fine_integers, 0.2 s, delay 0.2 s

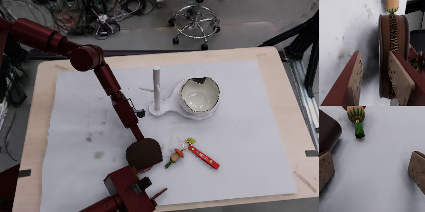R 433 -151 16, 81 7 -58, 9 -100 0, 72. L 449 -12 46, 7 -79 -61, -7 -62 78, 22. Camera 398 -234 736, 21 37 -90, 88 -48 1
43255,-15147,1571,-27537,-1179,-14209,7228,44898,-1239,4564,22328,-333,1165,2240

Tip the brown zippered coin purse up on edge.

43191,-14781,1701,-27450,-1304,-14202,7380,44833,-3136,5971,18770,252,800,4526
